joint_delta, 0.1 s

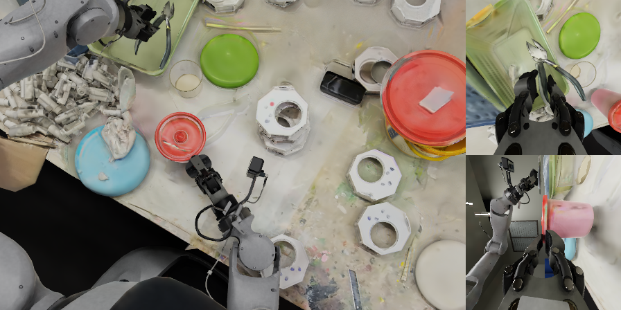R joints -84 -98 61 -75 -9 -13 38, 338 200 125, 36 93 0, -1 0 -100, 5. L joints 13 -22 -1 -73 4 -9 -38, 527 464 154, 49 -13 -86, -24 -97 1, 16. Camera 236 20 1167, 15 11 -98, 59 -81 0

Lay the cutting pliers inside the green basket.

R543482495557503486512495 L503484501550503469511484
